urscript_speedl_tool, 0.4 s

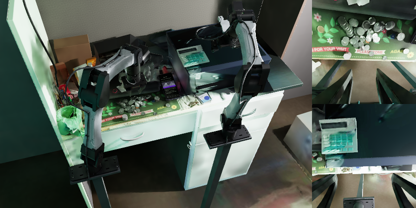R 304 800 1068, -11 89 44, 97 0 25, 98. L -101 956 940, -3 100 8, 94 0 33, 42. Camera 1102, 0 74 67, 100 0 0

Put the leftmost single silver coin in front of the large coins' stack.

speedl(in_tool([0.000, 0.000, 0.000, 0.00, 0.00, 0.00]), a=5) # right
rq_move(0) # right
speedl(in_tool([-0.019, 0.037, 0.096, 0.00, -0.14, -0.02]), a=5) # left
rq_move(166) # left
